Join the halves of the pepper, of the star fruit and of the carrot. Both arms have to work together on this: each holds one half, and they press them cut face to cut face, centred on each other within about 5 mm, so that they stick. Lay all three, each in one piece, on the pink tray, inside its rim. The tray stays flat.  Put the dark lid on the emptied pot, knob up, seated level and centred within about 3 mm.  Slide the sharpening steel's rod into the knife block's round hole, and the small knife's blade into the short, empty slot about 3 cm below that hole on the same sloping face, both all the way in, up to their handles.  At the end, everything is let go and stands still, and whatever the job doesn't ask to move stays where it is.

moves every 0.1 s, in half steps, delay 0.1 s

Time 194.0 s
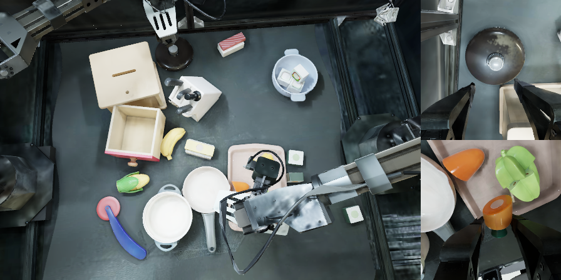C576 R524664245507600493593491464029 L474661361508600505530502405049

R499434528484528498490
R499438530482530496490
R503432530478534496490
R504430537477542494490
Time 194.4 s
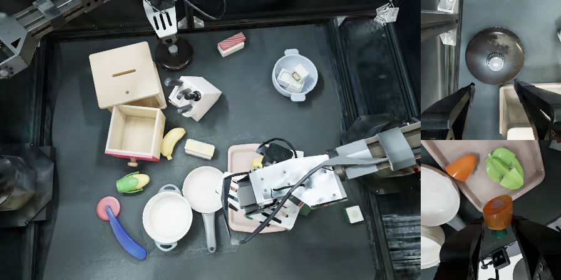C576 R525654249508598482585484450028 L474661361508600505530502405049

R504436539475544493490
R506456539475544493490
R508470539475542493490
R512486537475542492490
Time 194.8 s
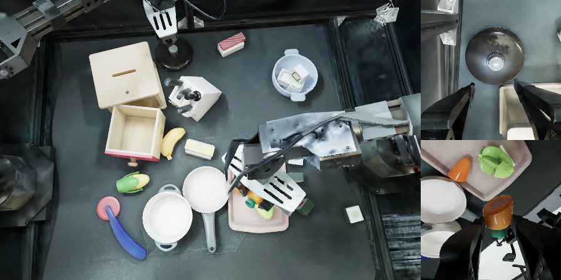C576 R525644255504594466570473434028 L474661361508600505530502405049

R515494536475542490490
R515498536475544490490 L505488492
R512500537475544490490 L505476486
R511502535477542492490 L515452473
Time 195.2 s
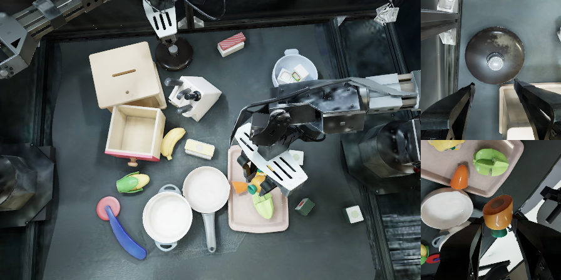C576 R526643261499588453551460424028 L474661360507600504530502405049

R511504531477538492490 L524426462
R510504525481532492490 L528416461
R512506523483530492490 L532410461505502494500
R510506521483530492490 L530410459503502494500
